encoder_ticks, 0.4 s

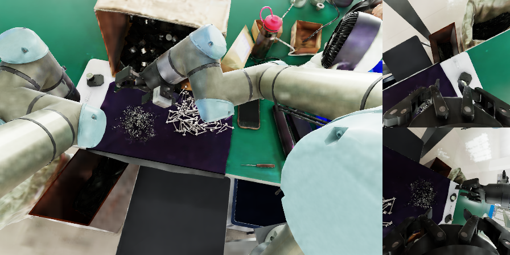R joints 99 -75 121 -155 -52 22, 491 75 140, 15 65 -74, 5 75 66, 87. L joints 65 -83 125 -135 -93 23, 464 222 79, 3 -5 -100, 73 68 -1, 55. Camera 81 19 747, 42 -15 -90, -18 -98 8
3177,1195,3421,288,1455,2302,87,2790,1101,3468,514,993,2309,55

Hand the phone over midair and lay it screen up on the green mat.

3177,1195,3421,288,1455,2302,88,2759,1073,3438,559,966,2479,73
